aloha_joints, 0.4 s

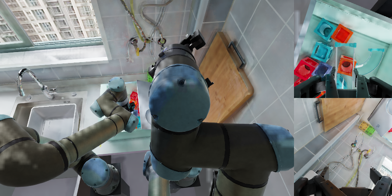R joints 82 -140 86 -96 -94 -40, 200 -124 921, 84 -18 -51, -18 79 -58, 88. L joints 48 -102 137 -126 -91 -61, 336 85 302, 0 -1 -100, -33 94 -1, 38. Camera -171 -22 1266, 54 -3 -84, -9 -100 -2
[0.836, -1.776, 2.391, -2.201, -1.580, -1.060, 0.43, 1.436, -2.446, 1.504, -1.678, -1.644, -0.693, 1.00]

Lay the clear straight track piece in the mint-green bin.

[0.835, -1.730, 2.429, -2.284, -1.580, -1.061, 0.00, 1.436, -2.446, 1.504, -1.678, -1.644, -0.693, 1.00]
